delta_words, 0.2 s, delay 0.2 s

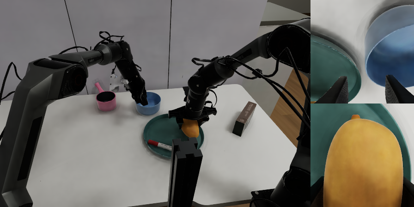R 125 511 541, -3 98 22, 99 1 11, 61. L -44 462 630, 33 94 13, -12 -9 99, 33. Camera 563, 0 61 79, 100 0 0

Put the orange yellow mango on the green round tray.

R down 21 near 5 tipnear 1 ccw 1 tipright 1 close 40 L left 1 up 2 away 1 tipaway 0 open 1
